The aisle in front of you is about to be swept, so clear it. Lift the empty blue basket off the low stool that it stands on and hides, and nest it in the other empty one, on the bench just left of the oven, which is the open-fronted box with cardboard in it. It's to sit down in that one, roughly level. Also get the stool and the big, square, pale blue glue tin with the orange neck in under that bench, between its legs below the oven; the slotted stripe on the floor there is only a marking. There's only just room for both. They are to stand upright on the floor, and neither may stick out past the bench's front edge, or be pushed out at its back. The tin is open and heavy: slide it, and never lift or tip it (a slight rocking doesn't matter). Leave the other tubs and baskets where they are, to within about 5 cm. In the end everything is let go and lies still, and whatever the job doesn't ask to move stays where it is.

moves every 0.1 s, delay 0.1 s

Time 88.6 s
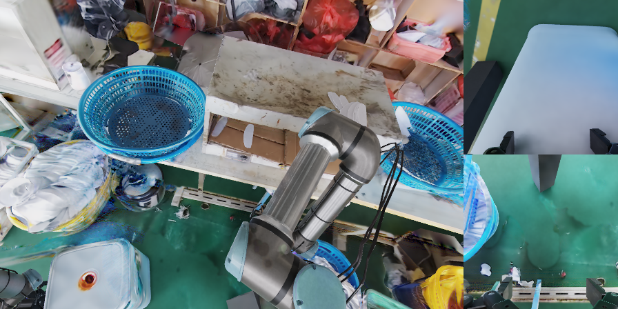C556 R577781337500600500402500520088 L355839261571570506478515597088

L523497499500496493500
L524497499500496492500
L522497499500496492500
L523496500500496491500
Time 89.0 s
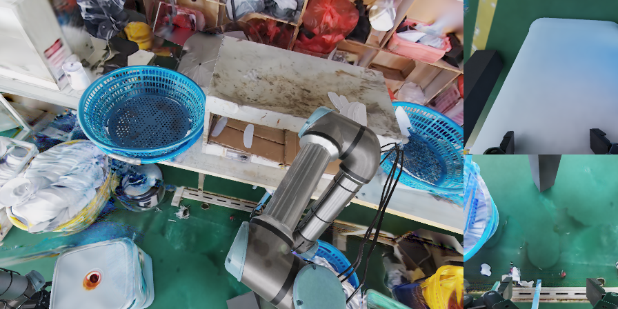C556 R577781337500600500402500520088 L360838261575566508476516596088

L522496500500496491500
L521496500501497492500
L520496501501497492500
L519497501501497493500
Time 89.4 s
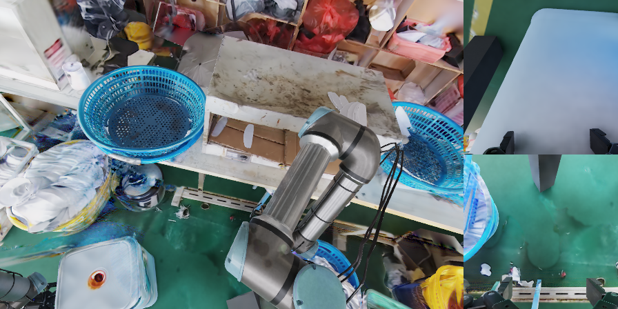C556 R577781337500600500402500520088 L364837261579561510474518595088

L518497501501497493500
L517497501501497494500
L515497501500497494500
L514498500500498495500
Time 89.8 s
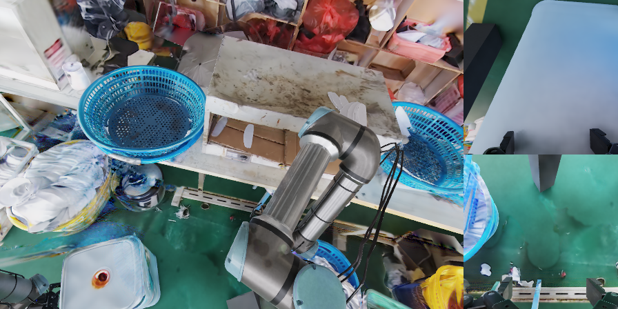C556 R577781337500600500402500520088 L368837261582556512473519594088

L513498500500498495500
L512498500500498496500
L511498500500498496500
L510498501500499497500
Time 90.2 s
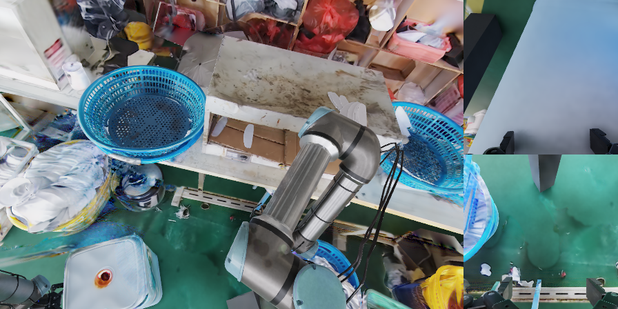C556 R577781337500600500402500520088 L371836261584553514472520594088

L509498501
L508498500500499498500
L507499500
L507499500500499498500
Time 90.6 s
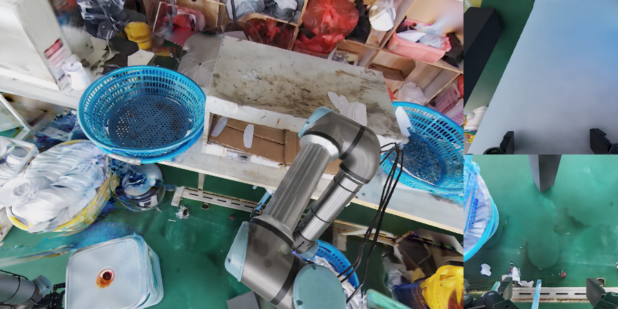C556 R577781337500600500402500520088 L373836261585551515471520594088

L507499500
L506499500499499498500
L506499500
L506499500499499498500
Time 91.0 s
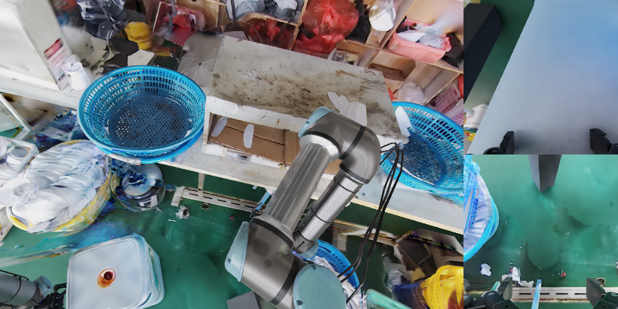C556 R577781337500600500402500520088 L374836261585550516471521593088

L505499500
L505499500500499498500
L505499500
L505498500500499498500
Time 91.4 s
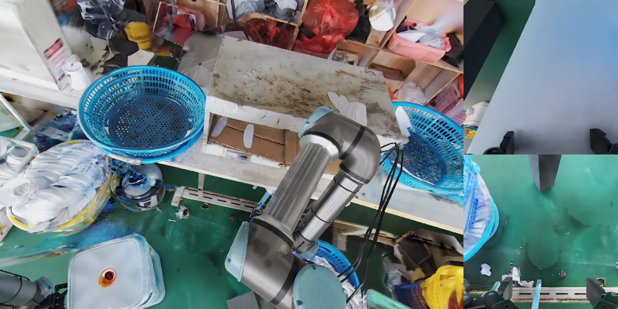C556 R577781337500600500402500520088 L375835261585549516470522593088

L505499500
L505499500
L505499500500500498500
L504499500
